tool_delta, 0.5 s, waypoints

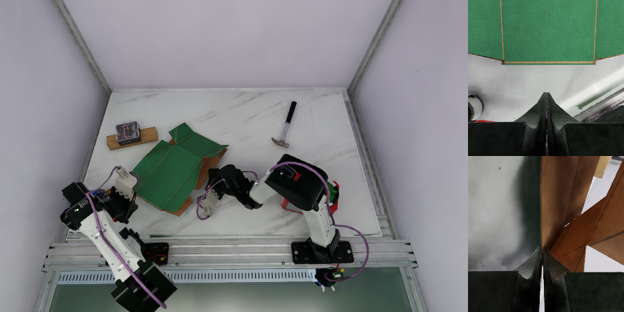R -87 932 484, -75 48 46, -42 -87 24, 3. L -321 849 316, 35 71 61, 86 1 -50, 0. Camera 960, 0 86 51, 100 0 0

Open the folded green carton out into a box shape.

R506493503503503499497 L494506524500500501500
